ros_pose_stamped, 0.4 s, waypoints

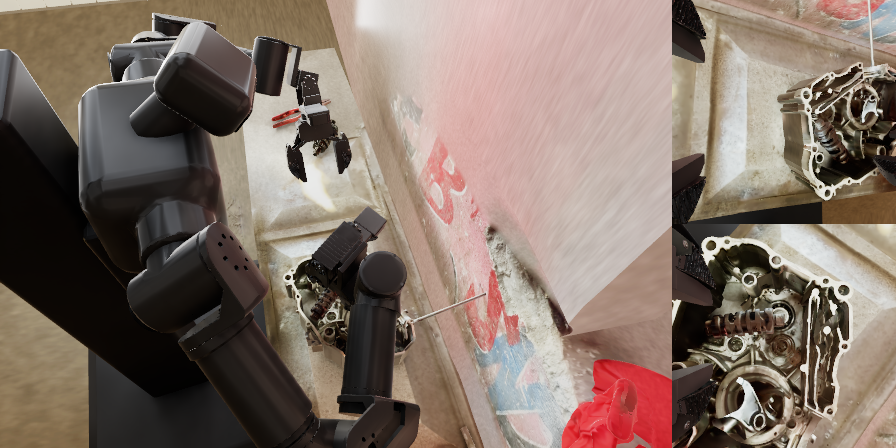R 224 -110 157, 2 16 -99, 53 -84 -13, 56. L 297 179 180, 0 -53 -85, -100 3 -2, 82. Camera 96 -525 1048, 18 54 -82, 95 -32 0
right_pose: {position: {x: 0.2244, y: -0.1101, z: 0.1569}, orientation: {x: -0.958, y: -0.274, z: -0.030, w: 0.076}}
right_gripper: {position: 0.0561}
left_pose: {position: {x: 0.2969, y: 0.1788, z: 0.1796}, orientation: {x: 0.666, y: -0.693, z: 0.199, w: 0.193}}
left_gripper: {position: 0.0824}

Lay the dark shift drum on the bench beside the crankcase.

right_pose: {position: {x: 0.2087, y: -0.0839, z: 0.1464}, orientation: {x: -0.955, y: -0.286, z: 0.024, w: 0.075}}
right_gripper: {position: 0.0557}
left_pose: {position: {x: 0.2892, y: 0.1479, z: 0.1739}, orientation: {x: 0.622, y: -0.739, z: 0.166, w: 0.198}}
